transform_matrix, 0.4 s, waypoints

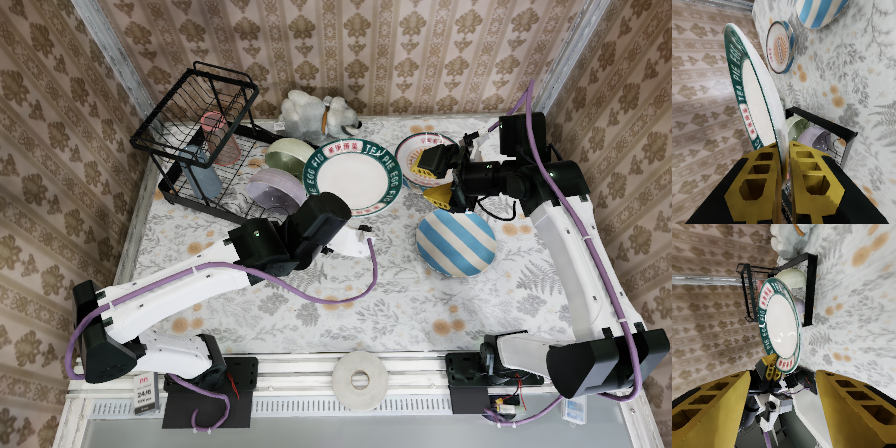R 278 -140 330, 35 79 -50, -21 -46 -86, 64. L 252 28 277, 76 -30 -58, -52 26 -82, 6. Camera -162 8 948, 50 2 -87, -1 -100 -3
right matrix: 0.914 -0.210 0.348 0.278 -0.406 -0.457 0.791 -0.140 -0.007 -0.864 -0.503 0.330; gripper: 0.064
left matrix: -0.392 -0.516 0.761 0.252 -0.919 0.257 -0.299 0.028 -0.041 -0.817 -0.575 0.277; gripper: 0.006

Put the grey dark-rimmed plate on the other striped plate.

right matrix: 0.907 -0.238 0.347 0.278 -0.420 -0.471 0.775 -0.142 -0.021 -0.849 -0.528 0.322
left matrix: -0.372 -0.486 0.790 0.256 -0.928 0.208 -0.309 0.025 -0.014 -0.849 -0.529 0.289; gripper: 0.000
